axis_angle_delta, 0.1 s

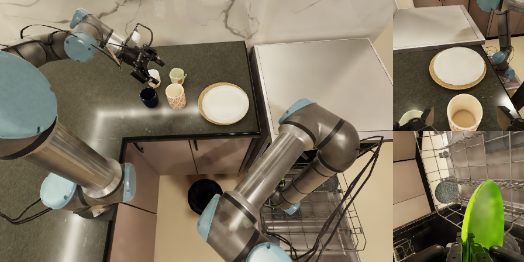R 405 -446 467, 55 -64 -53, -2 62 -78, 8. L 502 205 1045, 11 -69 -72, -99 -16 0, 87. Camera 33 -155 1662, 40 21 -89, 33 -94 -7

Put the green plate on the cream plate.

right position: 1.2 -2.2 2.7; rotation: -0.78 -0.59 0.24 2.8; gripper: 0.0
left position: 0.0 0.0 0.0; rotation: -1.00 -0.01 0.05 0.1; gripper: 8.8
